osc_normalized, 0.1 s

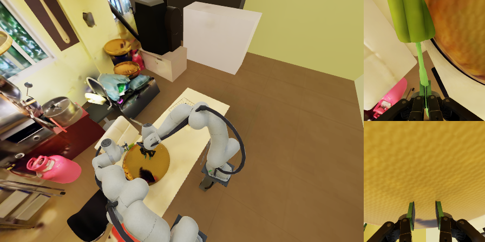R 529 -18 60, -11 41 -90, -96 -29 -2, 38. L 786 105 35, 21 0 -98, -89 42 -19, 5. Camera 63 148 1184, 31 -48 -82, -85 -53 0

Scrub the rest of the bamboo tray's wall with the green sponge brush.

[0.000, 0.000, 0.000, 0.000, 0.000, 0.000, 0.14, -0.039, 0.062, 0.003, -0.004, 0.018, 0.070, 1.00]
